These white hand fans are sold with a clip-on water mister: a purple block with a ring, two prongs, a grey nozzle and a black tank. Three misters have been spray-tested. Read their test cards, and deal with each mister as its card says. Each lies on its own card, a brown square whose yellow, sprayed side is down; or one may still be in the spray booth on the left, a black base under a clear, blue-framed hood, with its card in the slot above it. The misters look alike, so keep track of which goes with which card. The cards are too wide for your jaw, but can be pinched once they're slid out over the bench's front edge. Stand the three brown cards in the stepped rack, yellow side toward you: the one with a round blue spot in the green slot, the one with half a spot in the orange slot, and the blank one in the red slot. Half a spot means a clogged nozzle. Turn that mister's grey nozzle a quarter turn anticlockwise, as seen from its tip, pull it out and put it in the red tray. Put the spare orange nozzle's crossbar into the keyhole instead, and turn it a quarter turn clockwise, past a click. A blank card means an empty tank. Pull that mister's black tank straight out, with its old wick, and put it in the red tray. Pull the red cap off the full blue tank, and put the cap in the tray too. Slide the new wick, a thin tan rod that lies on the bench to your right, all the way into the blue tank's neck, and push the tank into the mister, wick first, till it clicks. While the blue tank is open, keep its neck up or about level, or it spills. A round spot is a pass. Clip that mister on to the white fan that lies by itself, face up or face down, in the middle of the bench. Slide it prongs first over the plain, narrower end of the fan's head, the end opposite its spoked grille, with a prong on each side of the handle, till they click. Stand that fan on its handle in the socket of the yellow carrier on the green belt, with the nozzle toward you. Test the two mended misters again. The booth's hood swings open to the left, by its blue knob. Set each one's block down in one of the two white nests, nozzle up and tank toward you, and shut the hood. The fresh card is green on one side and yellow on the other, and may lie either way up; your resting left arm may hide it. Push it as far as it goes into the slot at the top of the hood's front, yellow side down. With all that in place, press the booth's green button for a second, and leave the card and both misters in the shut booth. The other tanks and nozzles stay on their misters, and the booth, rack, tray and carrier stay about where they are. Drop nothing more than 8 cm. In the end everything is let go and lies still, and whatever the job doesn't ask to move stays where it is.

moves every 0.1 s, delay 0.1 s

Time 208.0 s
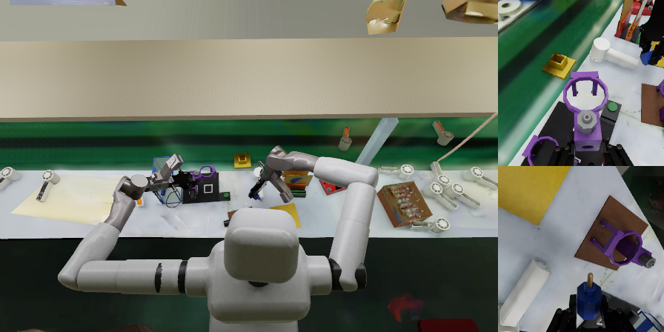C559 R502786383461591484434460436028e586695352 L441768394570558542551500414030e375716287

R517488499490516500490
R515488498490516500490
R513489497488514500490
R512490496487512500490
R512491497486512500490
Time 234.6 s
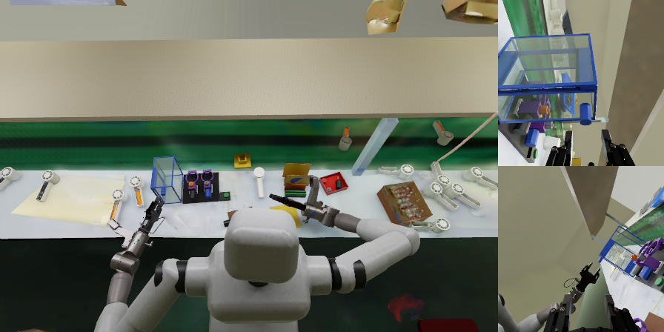C559 R521765371407471521486582555042e622728314 L405767369530499595497400500037e401732234

L498501499
L499502499
L499502499
L499502499
L499502500
L499502500
hold
hold
L499502499
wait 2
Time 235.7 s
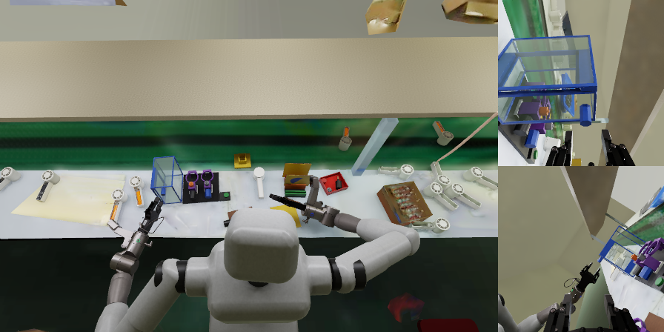C559 R521765371407471521486582555042e622728314 L404768369530499595498400500037e401733234

hold
L503501508
L505501516
L505498515
L504498512
L503500511e503512506
L503499510e504513506
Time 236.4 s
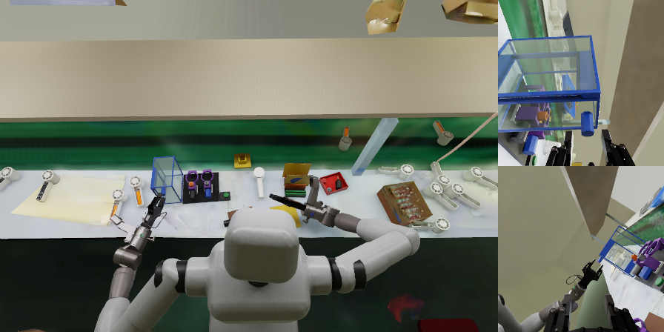C559 R521765371407471521486582555042e622728314 L406768374530500595498400500037e400735237

L501499507
L501499506
L501500506
L502499507
L502500508e504510505
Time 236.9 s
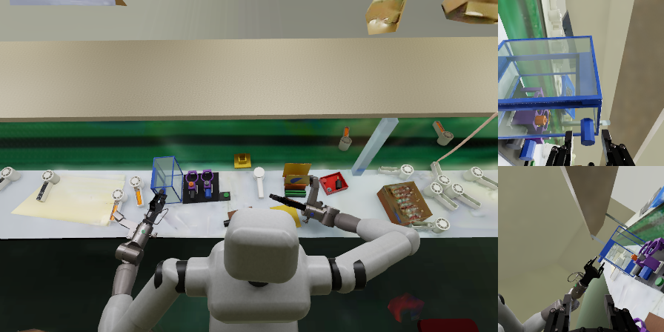C559 R521765371407471521486582555042e622728314 L407768378530500595498400500037e400739239

L501500505e505510503
L500499502501500499475
L500500501500500500475
L500500500500500500484
L500500500500500500495
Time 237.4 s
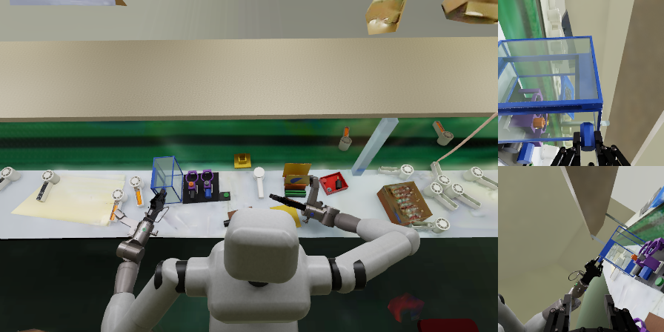C559 R521765371407471521486582555042e622728314 L408768380530499595498400500017e401741240

L500500500500500500495
L500500500500500500495
L500500500500500500505
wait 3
L512498501499500508500
L523496503498500516500
L531496503498500519500
L533497502498501519500
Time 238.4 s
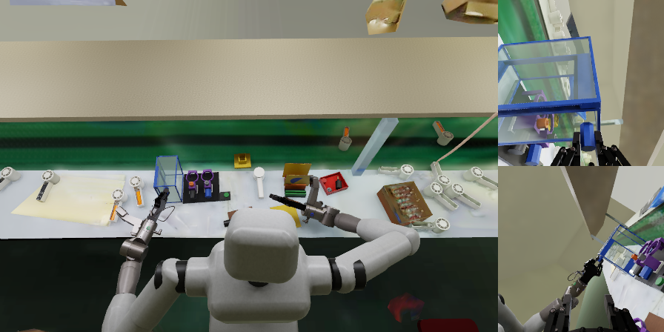C559 R521765371407471521486582555042e622728314 L412767380529505596514401501017e402740239

L534500502497501518500
L534502502497502518500
L534505501497502518500e502504502
L534507501497501518500e502506504
L533510501497501517500
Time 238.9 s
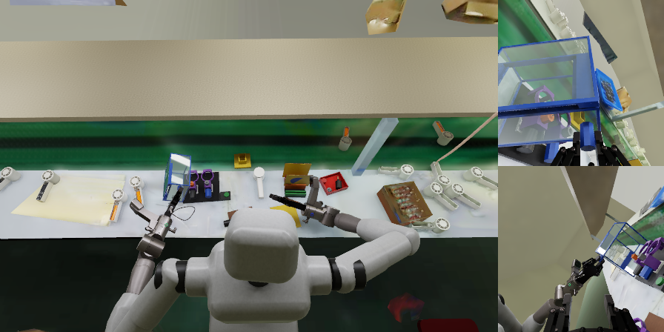C559 R521765371407471521486582555042e622728314 L426767382524518595549413504018e402740239

L533512501497502517500
L532514501497502517500
L531516501497501517500
L529519501496501517500
L528521501496501517500
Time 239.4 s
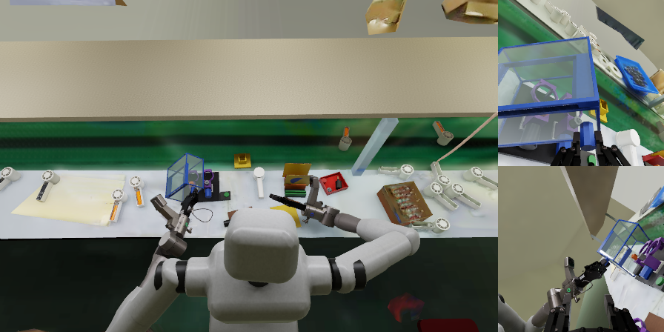C559 R521765371407471521486582555042e622728314 L440773383516527595576436506018e401745245

L526523501496501517500
L525525501496501517500
L523527500496501518500
L521528500496501518500e517521514
L514519500497501509500e512513507
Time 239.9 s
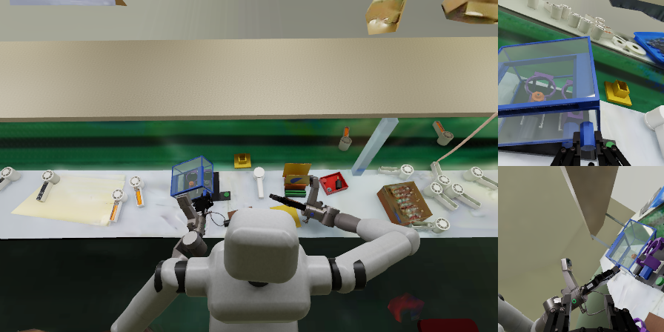C559 R521765371407471521486582555042e622728314 L450783384505534594594466507017e404754254

L511518499498500507500
L509518500498500511500
L509519500497500511500
L506512499498500506500
L504510499499500505500
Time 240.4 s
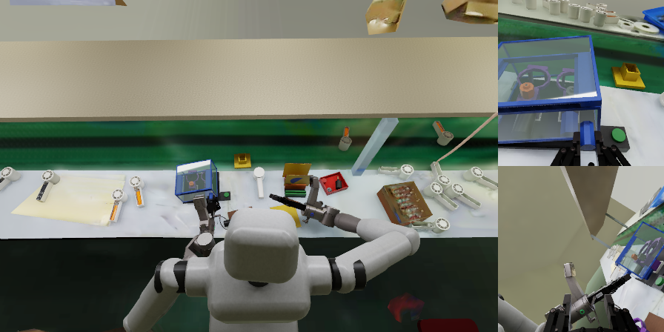C559 R521765371407471521486582555042e622728314 L455791384498537593598485508017e409760258

L504510499499500506500
L504510500499500506500
L503509500499500505500
L503509499499500504500
L503508499499500505500
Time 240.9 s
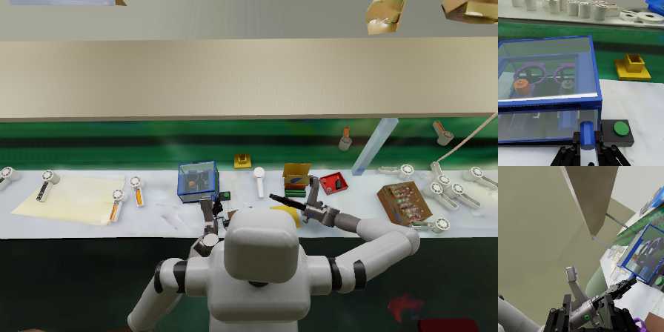C559 R521765371407471521486582555042e622728314 L456795384495537593600494508017e411762260

L503508500499500505500
L502505500
L501502500500500500490
hold
hold
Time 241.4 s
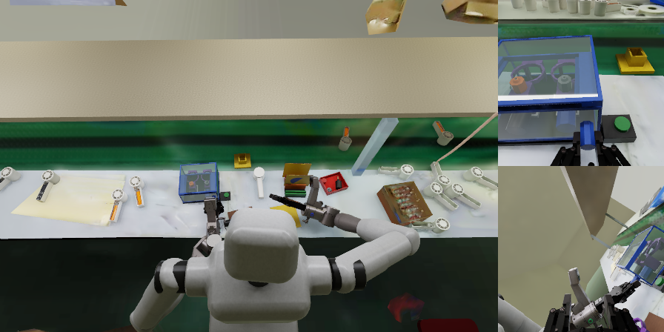C559 R521765371407471521486582555042e622728314 L457797384493538592600499508017e412763261

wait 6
L498500497500502500490
L496500495500503500490
L494500493499504501490
L493500494499504501490
L495500496
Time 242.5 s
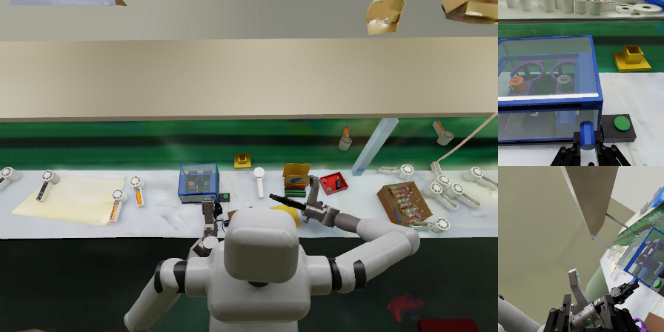C559 R521765371407471521486582555042e622728314 L456797382497538593600499503017e409760260

L495499497500502500490
L494499496500502500490
L495499496
L495499496500502501490
L494499495500503500490
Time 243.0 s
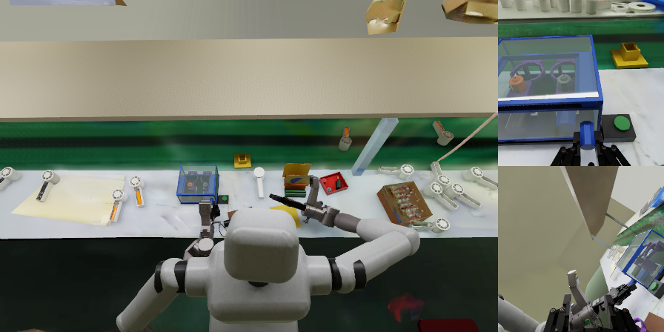C559 R521765371407471521486582555042e622728314 L454797380501538592600499499017e404756259

L494500497
L496500499500501501518
L497500500500500501518
L498500500500500501514
hold
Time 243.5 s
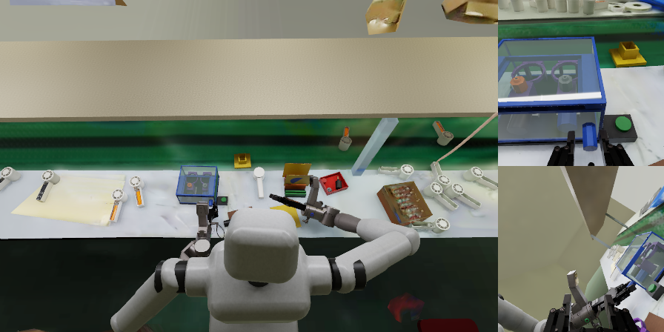C559 R521765371407471521486582555042e622728314 L453797379503538592600499497032e401754258

hold
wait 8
L500496486
L499492471
L500494473
L495497482497508501514
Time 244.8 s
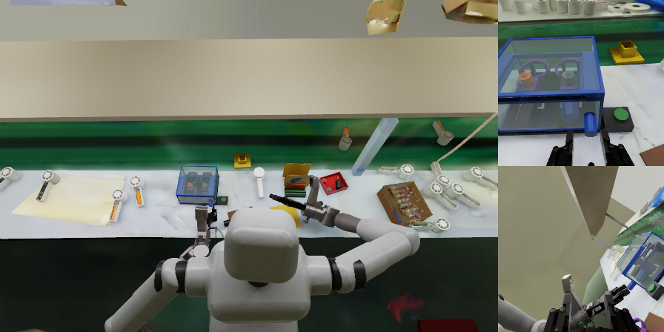C559 R521765371407471521486582555042e622728314 L452795372503538593600500497034e397748255

L488497488496515503514
L482497491496517505509
L483498493495518505500
L487498494495518505500
L491497494496518505500
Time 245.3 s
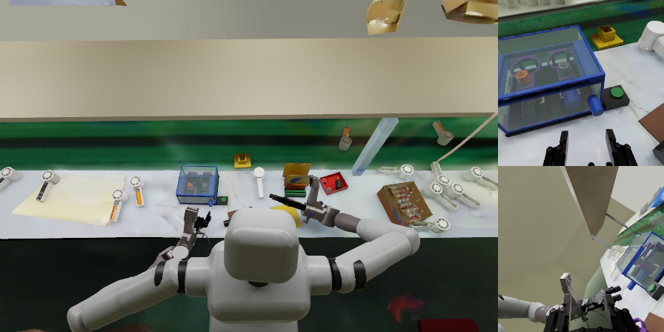C559 R521765371407471521486582555042e622728314 L446794367525545586596503471048e381726261

L497499493495519505500
L501501493494519505500
L507502492494519505500
L503500495495516505500e506507474
L507498497496516504500e505508484
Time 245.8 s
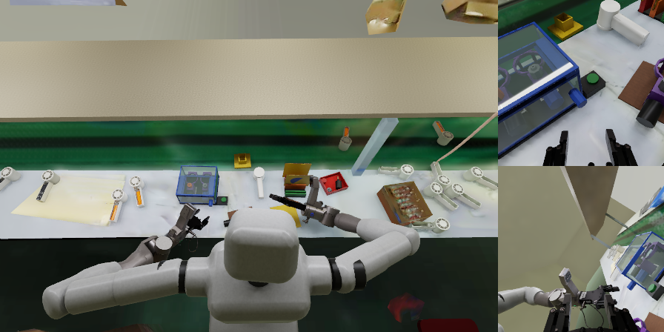C559 R521765371407471521486582555042e622728314 L448794362550557565577506436048e374707270

L508495501497516503500
L514496500496517504500
L519497499496517505500
L527496498496517504500e493489539
L531497498496518504500e495481552
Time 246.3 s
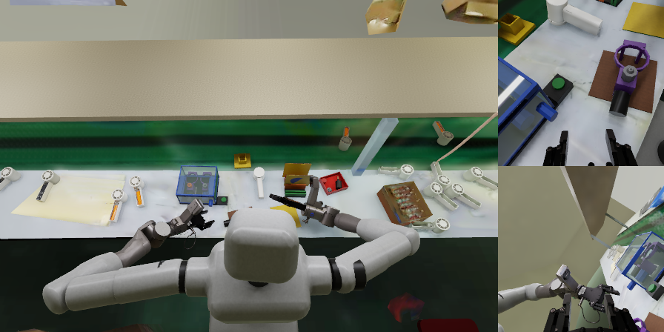C559 R521765371407471521486582555042e622728314 L456793360562565545556505417048e374706275

L531498498496516504500
L526500498497513503500
L521500498498510502500e506480543
L516500499498507502500e506483534
L510503499498506502500
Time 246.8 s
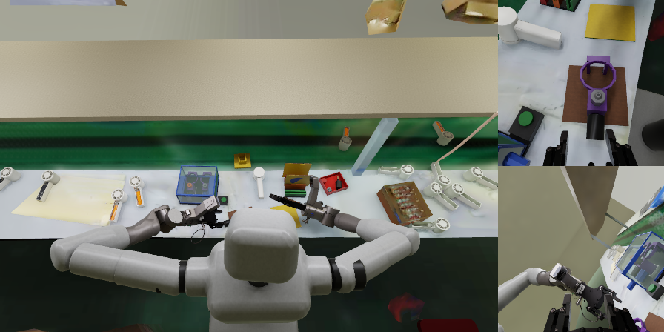C559 R521765371407471521486582555042e622728314 L471792358567570525533502406048e375698299

L508505500499504501500
L506506500499503501500
L506505500499503501500
L505505500499503501500
L505505500
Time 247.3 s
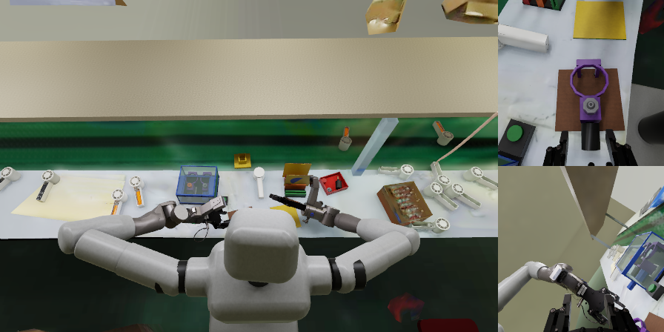C559 R521765371407471521486582555042e622728314 L474794358567572520527501404048e378695307

L505504500499502500500
L504503500
L501501501
hold
hold
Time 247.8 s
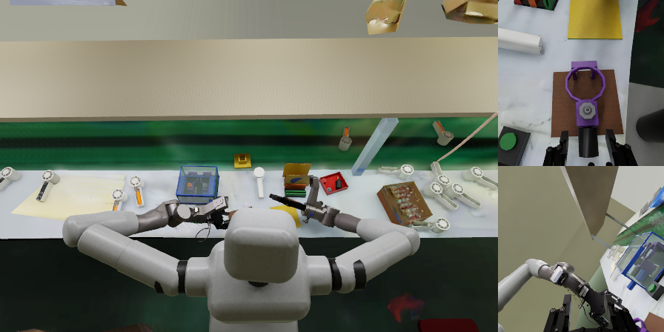C559 R521765371407471521486582555042e622728314 L476796357567572517525500403048e380695312

hold
L506508502
L511514503
L511514499499500501500
L508511500
L508509501
L507508501
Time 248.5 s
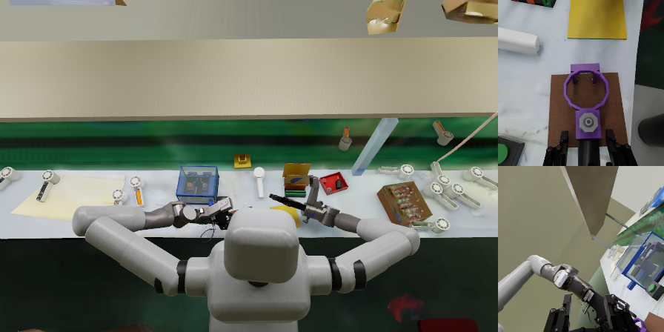C559 R521765371407471521486582555042e622728314 L480801358566573518526500403048e383696319

L505506500
L504505501
L504505501
L505506501
L505506501
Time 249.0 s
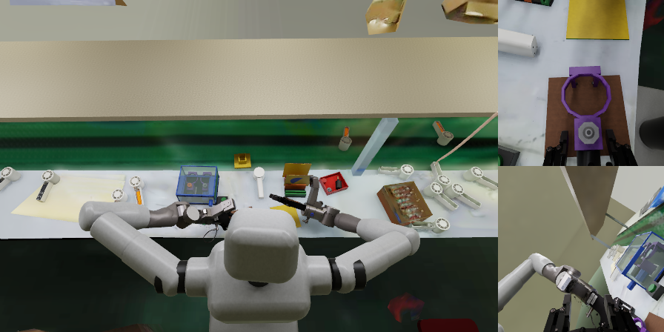C559 R521765371407471521486582555042e622728314 L483804359566573518526500403048e386698323

L503504501
L501501500500500500460
L500500500500500500460
L500500500500500500466
L500500500500500500471
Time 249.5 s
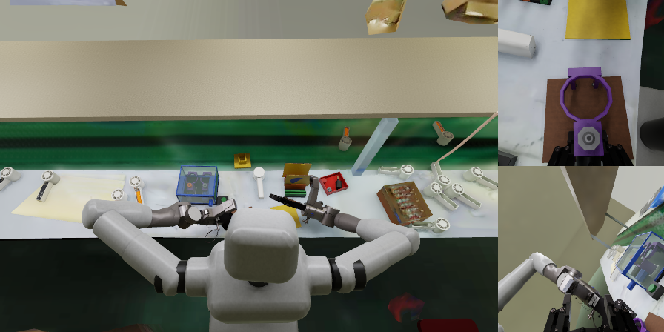C559 R521765371407471521486582555042e622728314 L484805359566573518526500403030e387699324

L500500500500500500471
L500500500500500500471
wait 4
R495500500507498497484 L500485501
R491501500513496493484 L499470503
R493499503510497495490 L500474504
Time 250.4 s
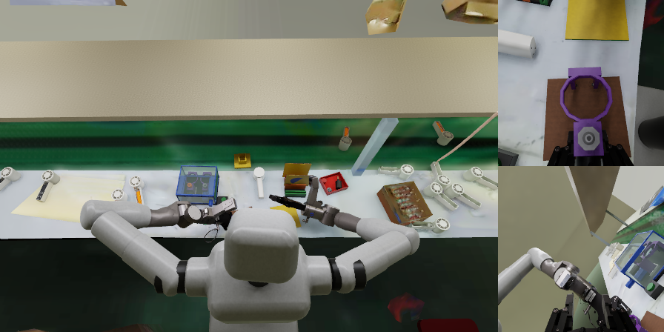C559 R520765371405473517488579560032e621728315 L483801359566573517525499403030e386698323

R494498503508497497500 L497476511501497498490
R493500502510496496500 L493473516501495497490
R492499502511496495500 L491468522503495496490e488498476
R495498502507498497500 L494478516502497497490e492501483
R495499502507498497500 L493479518502496498490
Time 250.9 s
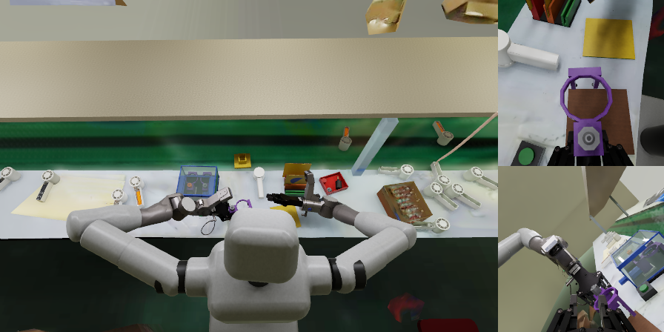C559 R517766371402480507491570571027e620727318 L481789365568570522531500405030e381694314

R494501501509497495500 L490476522502495497490
R492499503510496495500 L489472527503495496490
R495499502507497497500 L492481519502496498490
R494500502508498497500 L491482521502496498490
R493501501510497495500 L488480525502495496490
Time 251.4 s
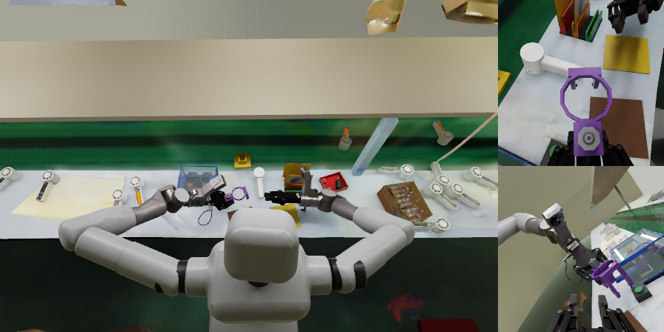C559 R514766372401487499492560580027e619726321 L477779375569567528537500407030e379693308

R492500502510496495500 L485477531503493496490
R495499502507497497500 L490484521503495497490
R495500502507498497500 L490488523503495497490
R494502501509497495500 L486490529502494496490
R492501501510496495500 L483490534503493496490
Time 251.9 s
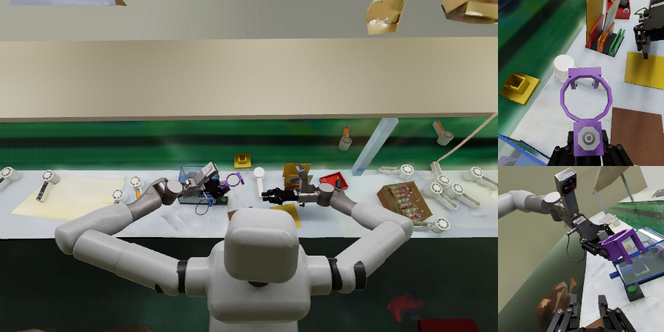C559 R511767372400497492492547588027e617724324 L471770389571560538547500412030e378693307

R494499501507497497500 L489493523502495497490e500504502
R493501502510496495500 L496497509
R490504502514495493500
R488502503516494493500
R488503501517494492500
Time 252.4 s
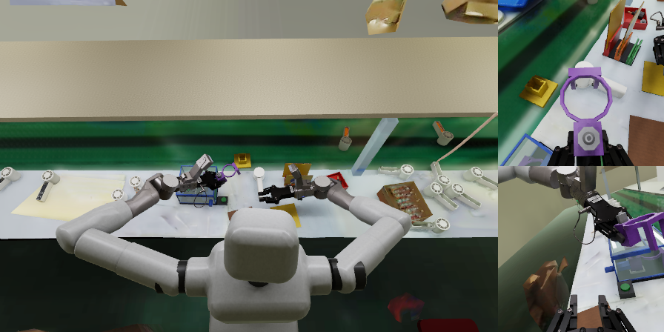C559 R508769373402509485489531594027e616722327 L469768394570558542551500414030e378694308

R488503502517494492500
R487502501516493492500
R487503502516493492500
R488504501516493492500
R488505501516493492500
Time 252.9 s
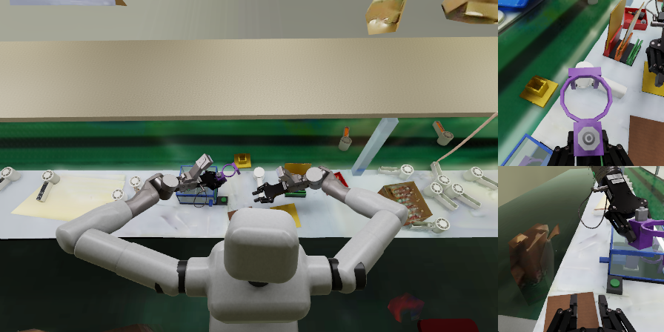C559 R502772374408533480480503598027e612717333 L468768395570558542551500414030e378694307

R487505501516494492500
R487505501516494492500
R488505500516493492500
R488505501516493492500
R488505501516493492500
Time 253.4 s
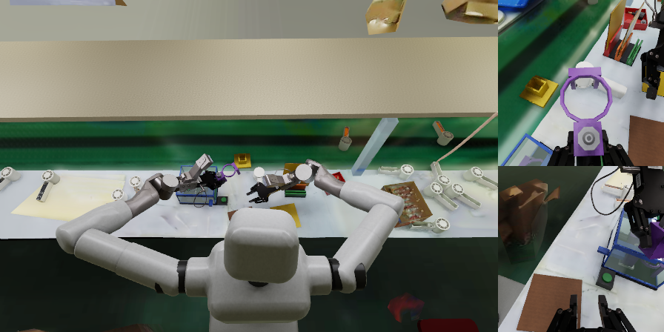C559 R497776375416551482469481593027e609713337 L468768395570558542551500414030e378694307

R488506500516493492500
R488507500516493493500
R487508500516493492500
R488509500516494492500
R487508499516493492500
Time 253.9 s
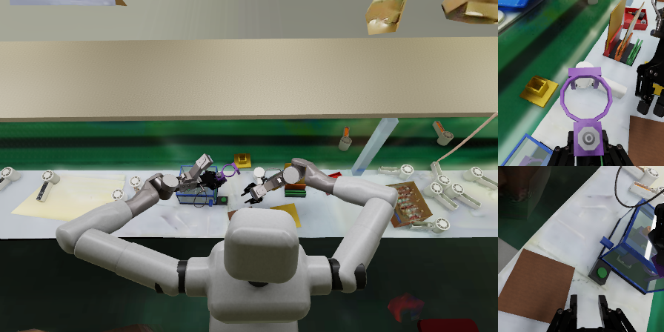C559 R491781376427568491454462580027e604709342 L468768395570558542551500414030e378694307

R488509499516493492500
R487509500516493492500
R488511500515493492500
R488511500516493492500
R488511500516493492500
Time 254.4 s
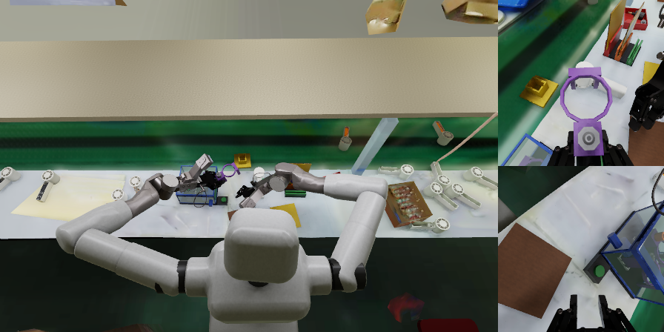C559 R486786377440580505439450561027e597705347 L468768395570558542551500414030e378694307

R487511498515493492500
R489510499514494492500
R492506498509495495500
R495505498506497497500
R497507501505498498500
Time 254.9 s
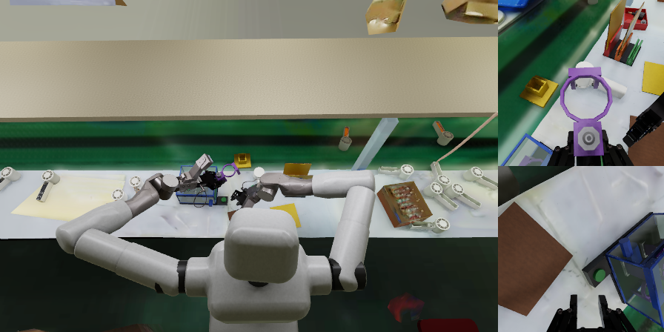C559 R481791378449584518427447543027e588703351 L468768395570558542551500414030e378694307

R497508499503498498500
R497508500503499498500
R497508500503499498500
R497508499503498498500
R498505500503499499500
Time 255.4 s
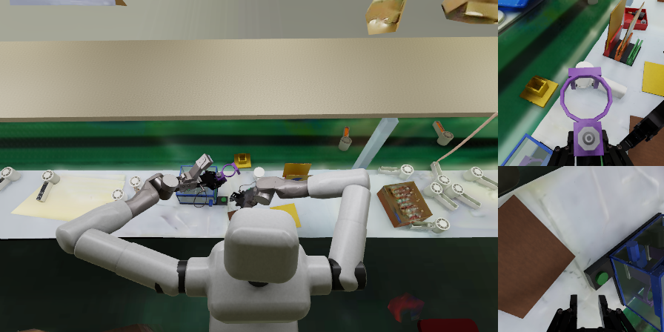C559 R480794378452585522424447538027e584703353 L468768395570558542551500414030e378694307

R499503499
R500501498
hold
hold
hold
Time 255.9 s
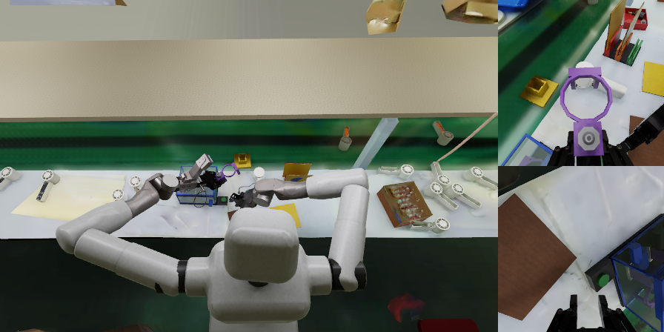C559 R480795378452585523423447536027e583704353 L468768395570558542551500414030e378694307

hold
R500513504500499500500
R500525509
R502529506
R501524502
R500515499
R500507499
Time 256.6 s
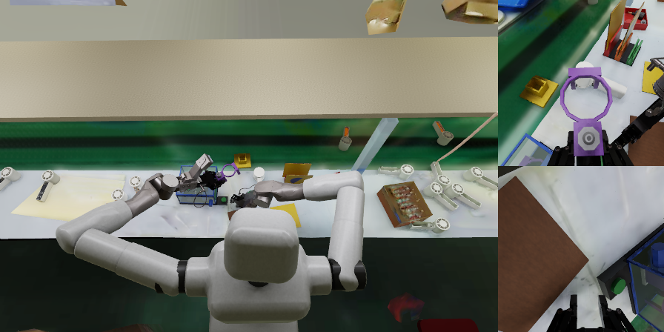C559 R480805381452585523423447536027e581708353 L468768395570558542551500414030e378694307

R499503499
R499503499
R504503490
R508502482
R511501478
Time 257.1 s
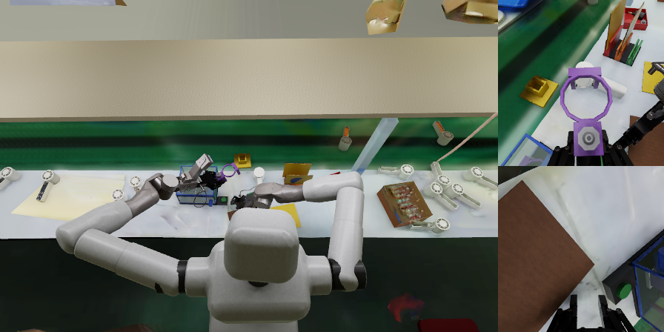C559 R481807379452585523423447536026e581709353 L468768395570558542551500414030e378694307

R512501478
R508501487
R507501488
R508501487
R507501486
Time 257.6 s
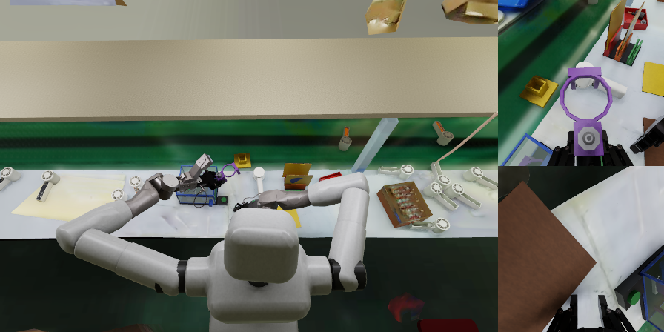C559 R485807369452585523423447536026e586709352 L468768395570558542551500414030e378694307

R504501492
R504501494
R505501494
R505501493
R505501493
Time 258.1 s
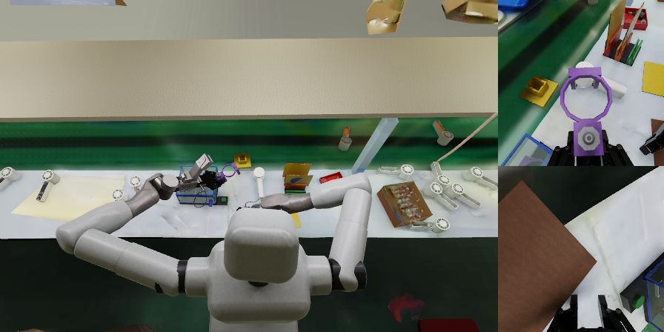C559 R486807366452585523423447536025e587709351 L468768395570558542551500414030e378694307

R505501493
R505501493
R503501495
R502501498
hold
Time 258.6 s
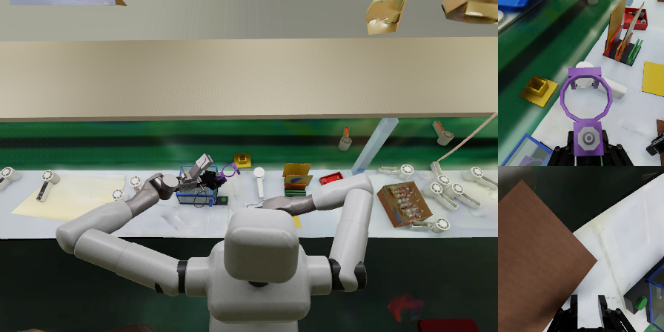C559 R487807363452585523423447536025e589708351 L468768395570558542551500414030e378694307

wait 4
R500500501
R499499503
R500480503
R500461502
R510463499502496506500
R524478497503493510500
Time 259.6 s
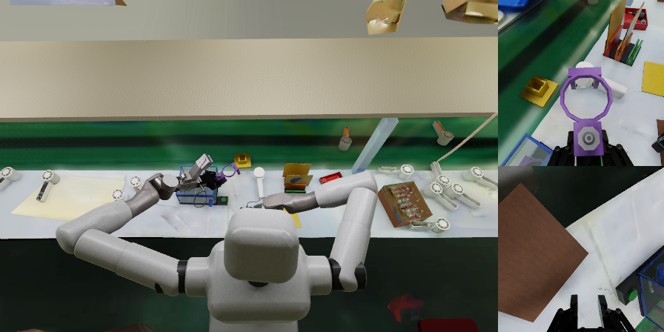C559 R489798363451584522423446535025e593704349 L468768395570558542551500414030e378694307

R532490496502495508500
R532492495502495508500
R533493493502494510500
R536496493502495510500
R524497497501498506500e531510468
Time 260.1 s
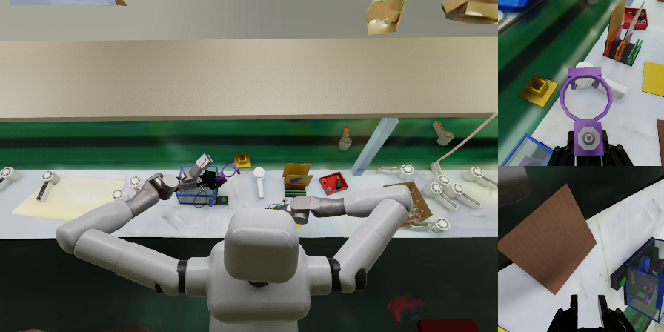C559 R504793358435574518430432522025e613701334 L468768395570558542551500414030e378694307

R523498494501497506500e529513464
R526496488502494511500
R531499488502495511500
R531503486504503507500
R530504483506510505500e524511443
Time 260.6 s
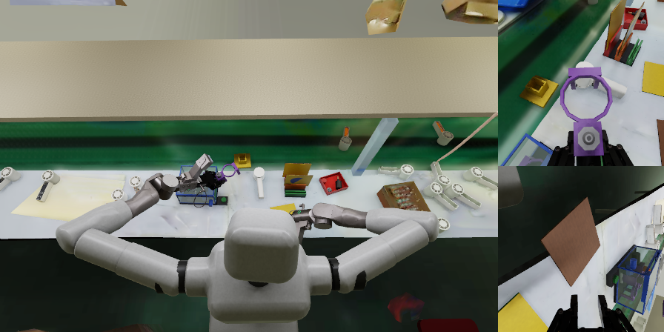C559 R517792353423562516439421512025e627704315 L468768395570558542551500414030e378694307

R523502480504509505500e518510448
R520504478504510505500
R519506475506512506500
R517507473503511505500
R516510472504512504500
